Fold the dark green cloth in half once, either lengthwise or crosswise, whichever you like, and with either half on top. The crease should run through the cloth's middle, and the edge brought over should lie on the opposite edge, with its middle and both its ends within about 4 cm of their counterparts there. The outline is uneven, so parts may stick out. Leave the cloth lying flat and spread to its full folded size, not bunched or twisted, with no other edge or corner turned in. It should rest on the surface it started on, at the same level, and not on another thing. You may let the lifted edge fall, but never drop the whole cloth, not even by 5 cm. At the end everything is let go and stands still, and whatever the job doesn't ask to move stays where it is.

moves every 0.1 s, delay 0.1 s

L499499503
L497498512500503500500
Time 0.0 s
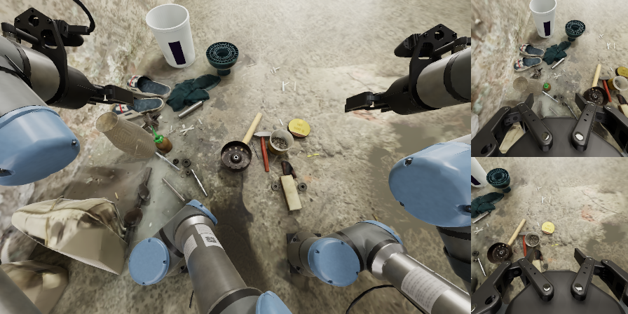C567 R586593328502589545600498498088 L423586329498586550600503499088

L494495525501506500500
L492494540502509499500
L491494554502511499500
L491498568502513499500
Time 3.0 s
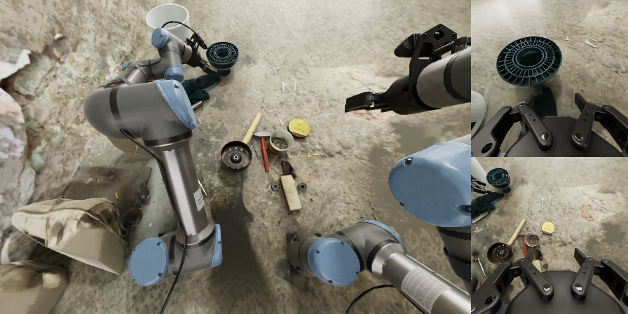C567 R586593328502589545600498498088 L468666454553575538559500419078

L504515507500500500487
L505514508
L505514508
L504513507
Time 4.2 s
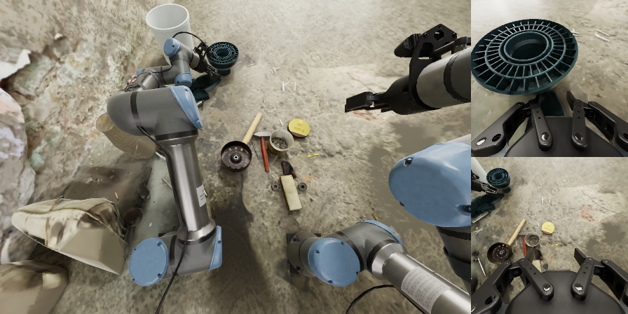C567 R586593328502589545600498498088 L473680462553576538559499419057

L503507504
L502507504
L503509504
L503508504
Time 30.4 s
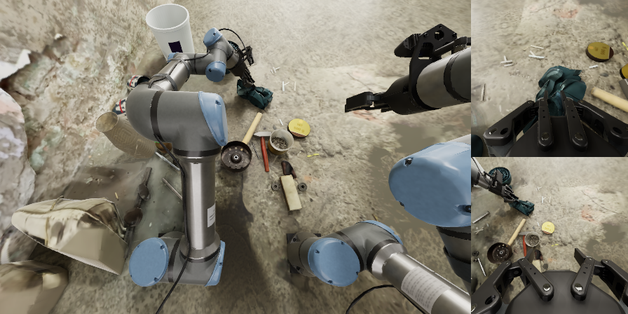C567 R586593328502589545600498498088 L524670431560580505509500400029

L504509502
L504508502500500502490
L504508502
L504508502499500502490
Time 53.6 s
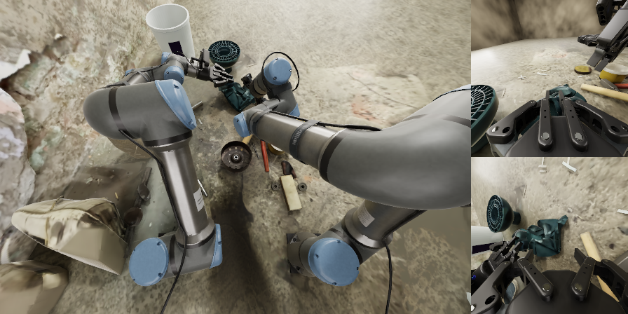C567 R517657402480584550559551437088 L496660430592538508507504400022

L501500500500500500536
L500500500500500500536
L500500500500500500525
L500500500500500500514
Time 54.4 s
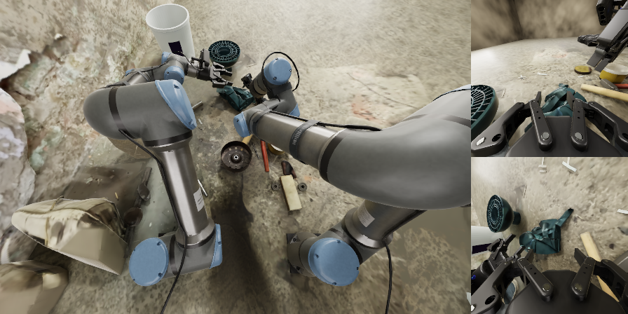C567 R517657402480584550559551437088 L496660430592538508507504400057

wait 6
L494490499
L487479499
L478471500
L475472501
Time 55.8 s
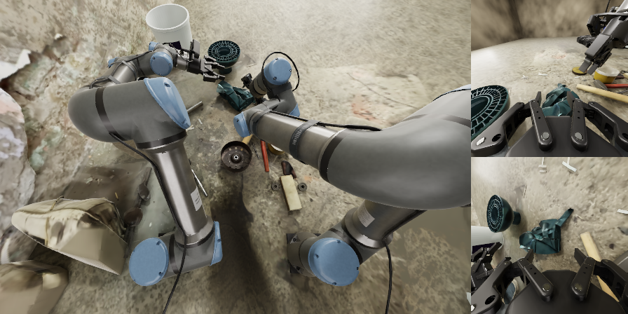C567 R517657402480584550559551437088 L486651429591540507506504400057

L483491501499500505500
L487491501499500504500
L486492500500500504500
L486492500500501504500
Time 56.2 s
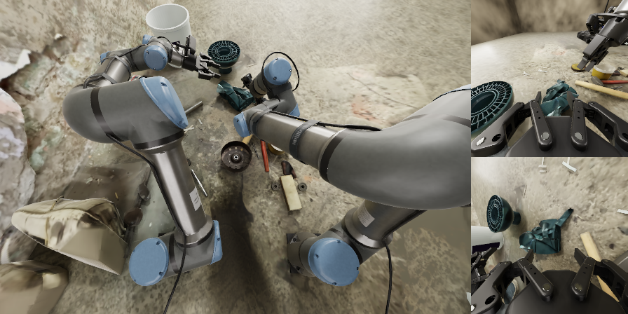C567 R517657402480584550559551437088 L481649429589545507506503400057

L483491501500501504500
L484491501500500504500
L483494500500500503500
L483493500499500504500
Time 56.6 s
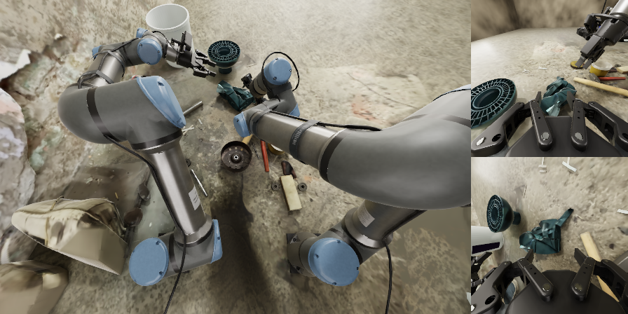C567 R517657402480584550559551437088 L476646429587550506505502400057

L487493500
L487495501499500503500
L486495500500500503500
L483493501500500504500
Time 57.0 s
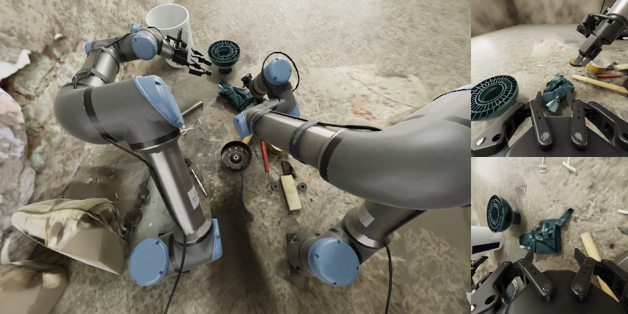C567 R517657402480584550559551437088 L471644429585553505505502400057

L484494500500500503500
L485491501500500503500
L485493500500500503500
L487494500500500503500
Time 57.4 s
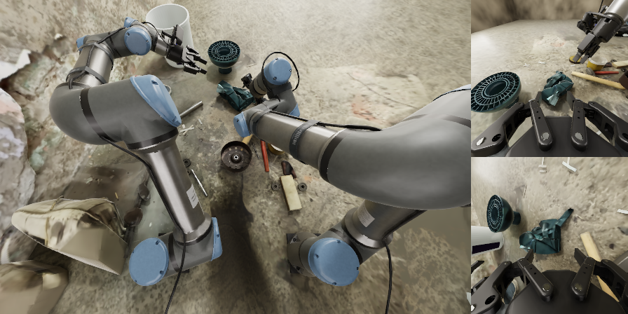C567 R517657402480584550559551437088 L465643429582556505505501400057

L488494500500500503500
L490493500
L490493500500501502500
L491494500500501502500
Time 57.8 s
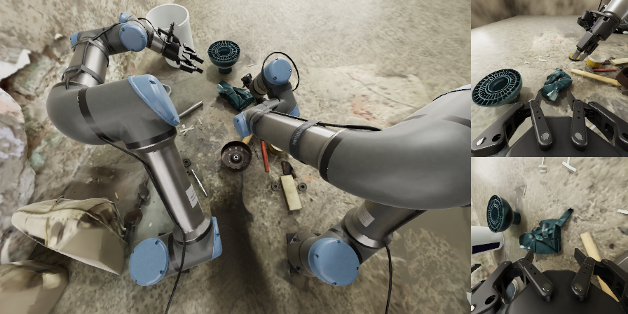C567 R517657402480584550559551437088 L462641429581559504504501400057

L491495501
L492498500499500502500
L493498501
L494498500
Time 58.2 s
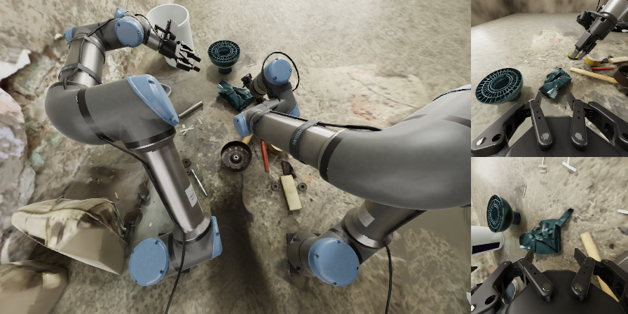C567 R517657402480584550559551437088 L459640429579561503503501400057

L494499500
L494499500500500501500
L495498501
L496498501
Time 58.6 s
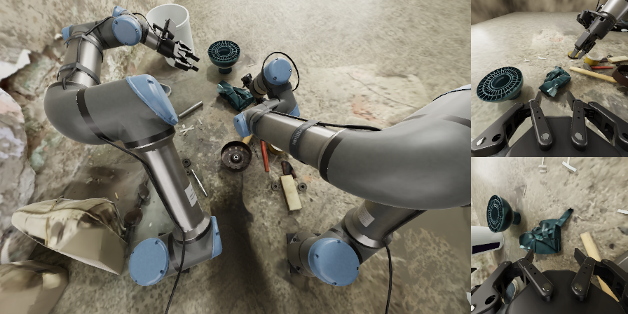C567 R517657402480584550559551437088 L457639429579562503503500400057

L496499500
L496499500500500501500
L496499500
L496498500
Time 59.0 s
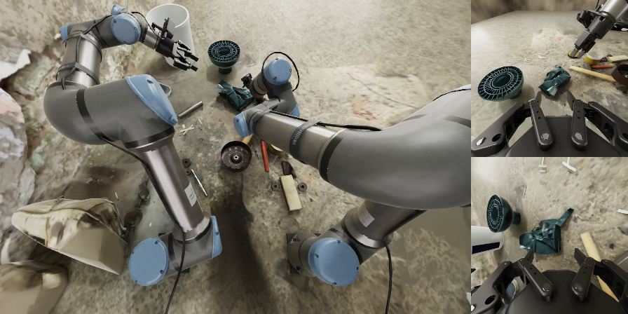C567 R517657402480584550559551437088 L456639429578562503503500400057

L497498500
L496499500500500501500
L496499500
L496499500
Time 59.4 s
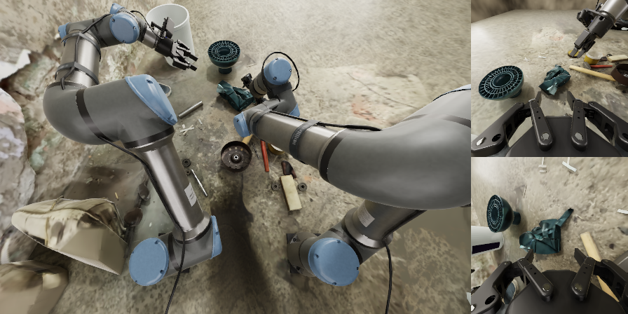C567 R517657402480584550559551437088 L455639429578563503503500400057

L496498501
L496498500500500501500
L497499500
L498500500
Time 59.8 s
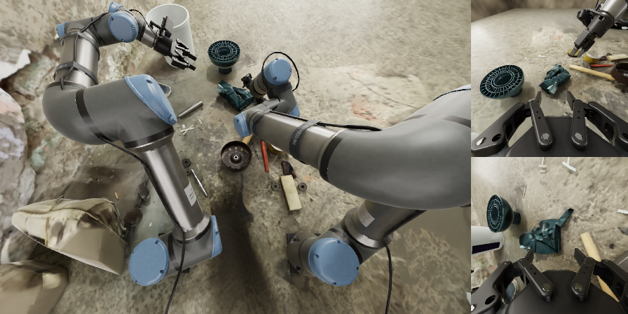C567 R517657402480584550559551437088 L454638429577563503503500400057

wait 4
R500500500500499499500
R499501502500497498500
R498501504500494496500
R497501506500491494500
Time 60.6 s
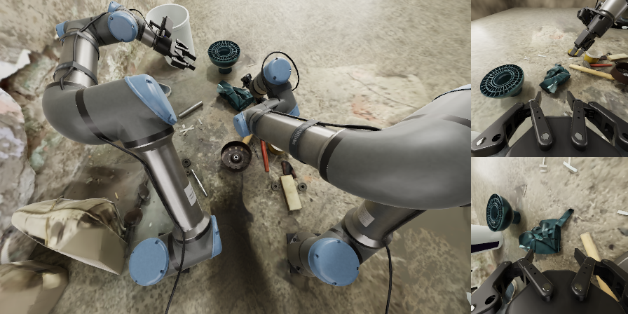C567 R516658402480585549561550438088 L454638429577564503503500400057

R497501507499488492500
R496502509499486491500
R495503511499483490500
R495503512499481489500
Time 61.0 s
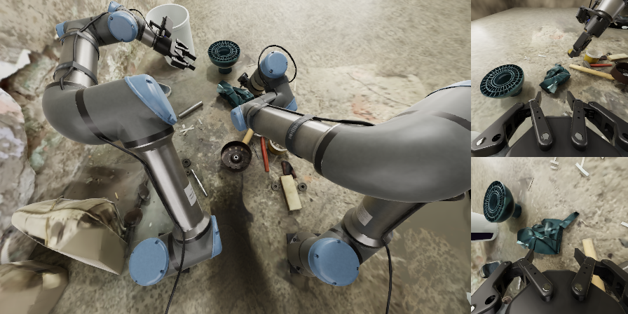C567 R515658404481587546572544447088 L454638429577564503503500400057

R495502512498478488500
R495502512498477488500
R495502512497475487500
R496502512497474487500
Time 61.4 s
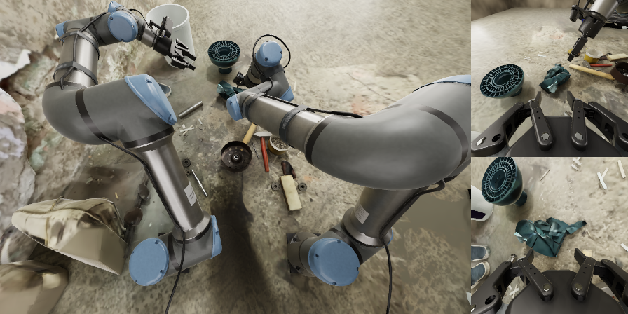C567 R513659409483591539591530471088 L454638429577564503503500400057

R496501512497473488500
R496501512497472489500
R496501511497471489500
R497500510497472490500
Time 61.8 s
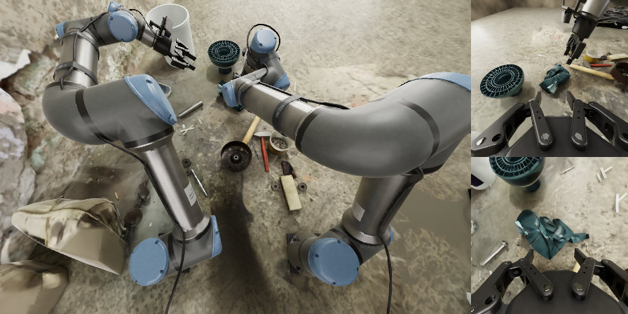C567 R511659412485594531599516499088 L454638429577564503503500400057

R498500509497472491500
R498499508497473492500
R498500507496474493500
R498499506496476494500
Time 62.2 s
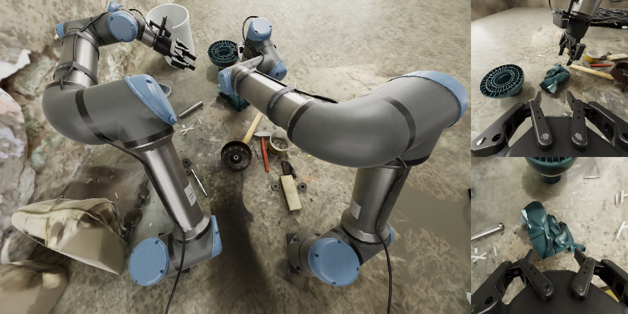C567 R509659416487597521593504538088 L454638429577564503503500400057

R499499506497477495500
R500499504497478495500
R500499503497481496500
R500499503497484497500
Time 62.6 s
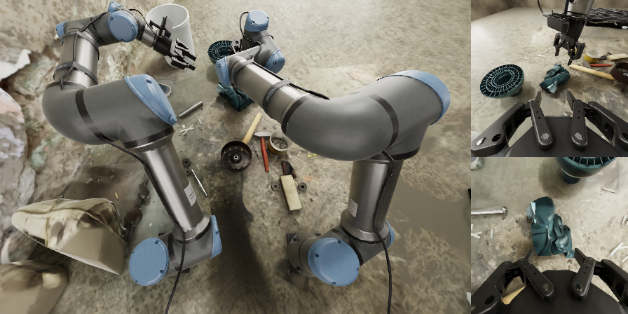C567 R509659417489598513578500562088 L454638429577564503503500400057

R500499503498488498500
R501500502499491499500
R501500501500495499500
hold
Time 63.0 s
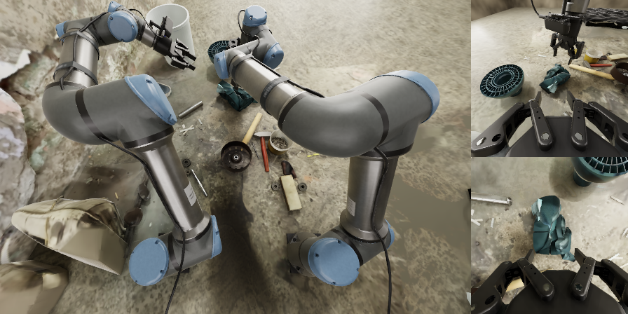C567 R509659418489599510568500573088 L454638429577564503503500400057

hold
hold
hold
hold
R500500500499500500460
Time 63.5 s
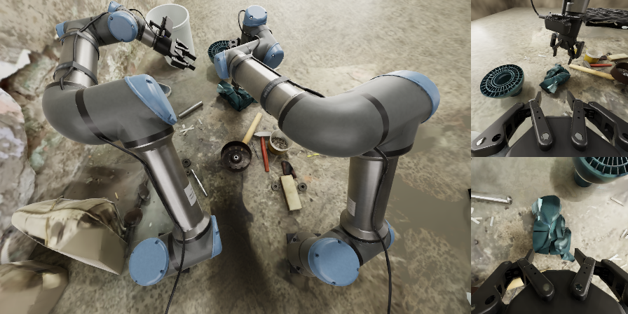C567 R509659418490599510567500574088 L454638429577564503503500400057

R500500500499500500460
R500500500500500500460
R501500500500500500460
R501499500500500500460
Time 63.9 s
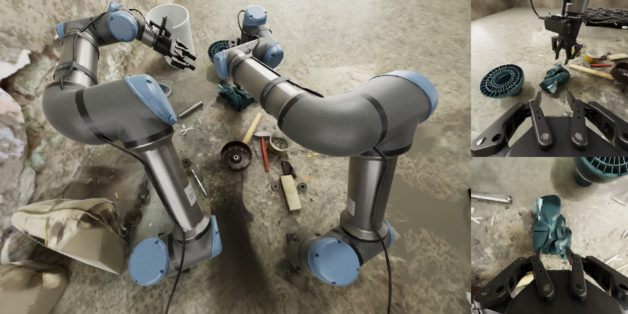C567 R509659418490599509567500574051 L454638429577564503503500400057

R500497500500500500460
R500500500500500500467
R500500500500500500483
R499499500500500500493
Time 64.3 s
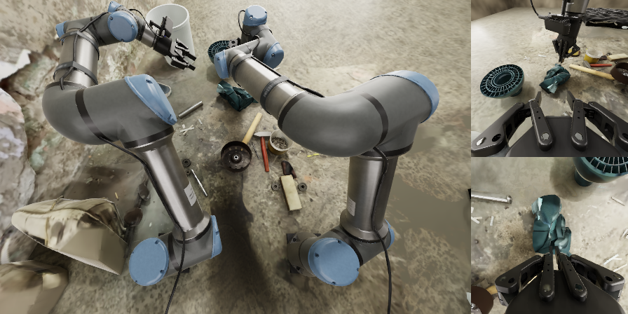C567 R509659418490599509567500574004 L454638429577564503503500400057

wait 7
R498506503
R496511505499500499500
R495515507498500498500
R496511504
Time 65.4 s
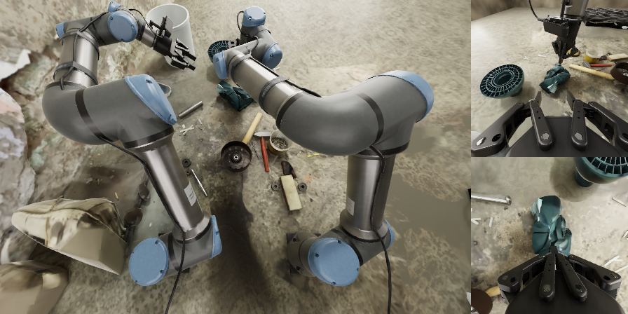C567 R508661419491599509567500574001 L454638429577564503503500400057

R497511504498500498500
R496512505
R495516507498500498500
R496511504
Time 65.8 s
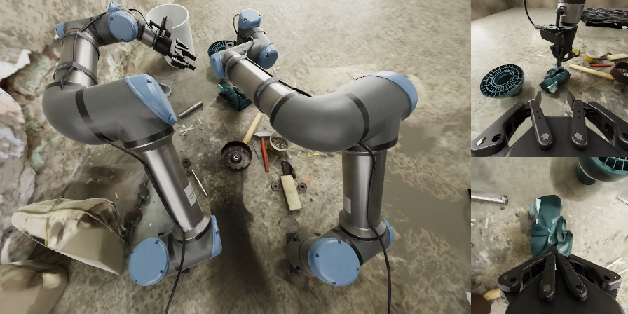C567 R506664421493600506567500574001 L454638429577564503503500400057

R497512503
R498514503499500499500
R497518504
R498512503
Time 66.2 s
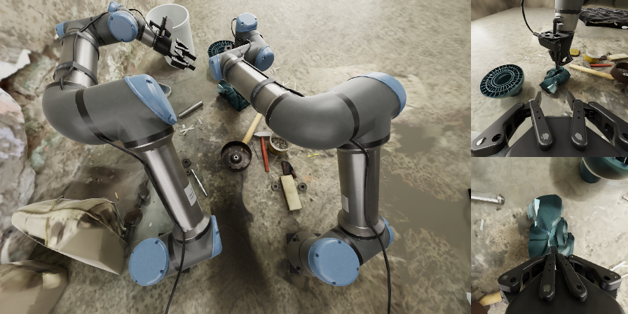C567 R505669423494600505567500574001 L454638429577564503503500400057

R499512501
R500514501
R500519500
R501514500
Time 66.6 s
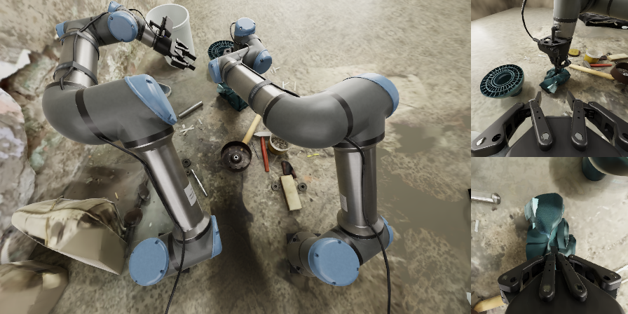C567 R505673423494600505567500574001 L454638429577564503503500400057

R503513502
R505513505
R505512506
R507507509
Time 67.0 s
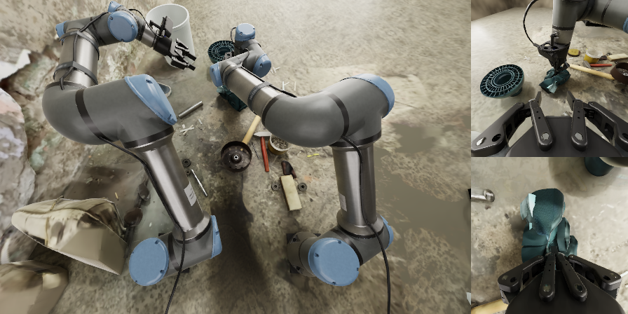C567 R505677424494600505567500574001 L454638429577564503503500400057

R509504511
R510504510
R510503509
R511503510
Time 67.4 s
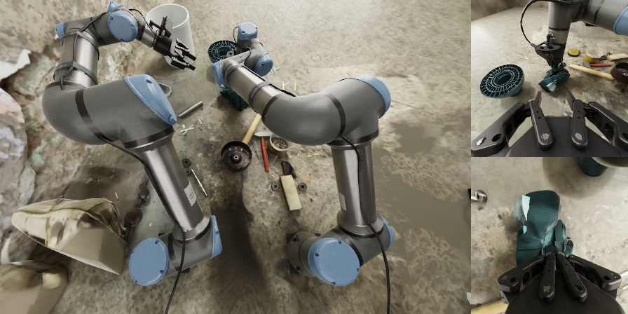C567 R507678427494600505567500574001 L454638429577564503503500400057

R511503511
R511503511
R511503511
R512503511
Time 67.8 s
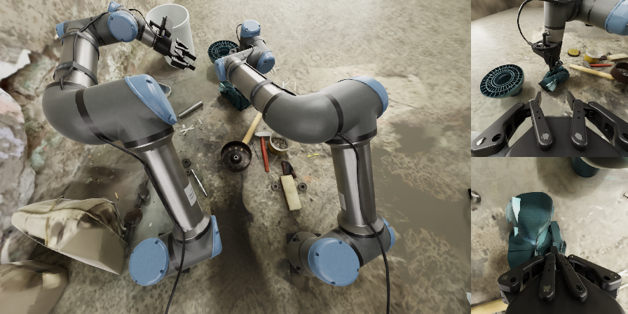C567 R511678432494600505567500574001 L454638429577564503503500400057

R509503508
R510496507
R511489506
R509477500
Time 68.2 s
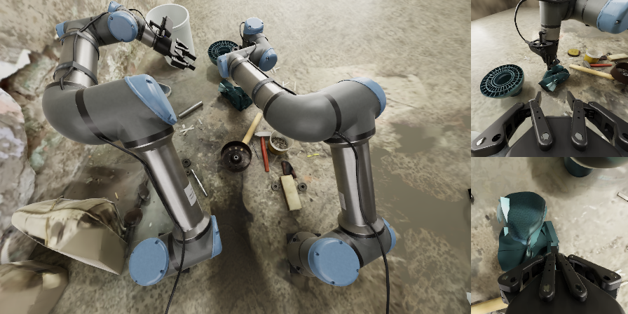C567 R514677435494600505567500574001 L454638429577564503503500400057

R504470492
R501476492
R500490496
hold
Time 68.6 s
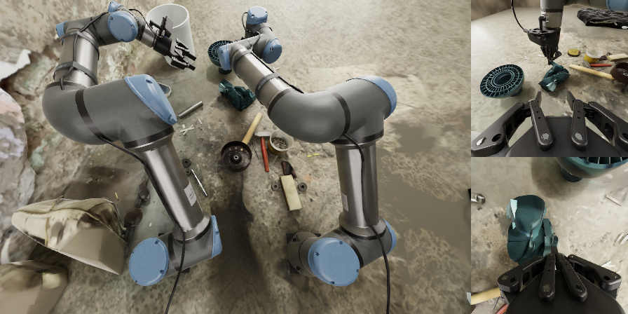C567 R516669433494600505567500574001 L454638429577564503503500400057

hold
hold
hold
hold
